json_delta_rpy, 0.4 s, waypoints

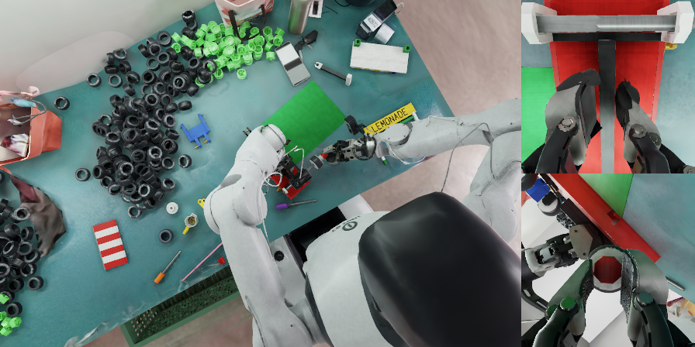R 293 -132 67, 33 80 -49, -68 -16 -72, 23. L 310 31 51, -39 -10 -92, -24 97 0, 13. Camera 296 130 1265, 4 -2 -100, -48 -88 0

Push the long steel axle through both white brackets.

{"right": {"position": {"x": -4.0, "y": 13.6, "z": 0.0}, "rotation": {"roll": -1.4, "pitch": -0.3, "yaw": 1.1}, "grip": 0.00}, "left": {"position": {"x": 0.5, "y": -0.2, "z": 0.0}, "rotation": {"roll": -0.2, "pitch": 0.1, "yaw": 0.4}, "grip": 0.00}}
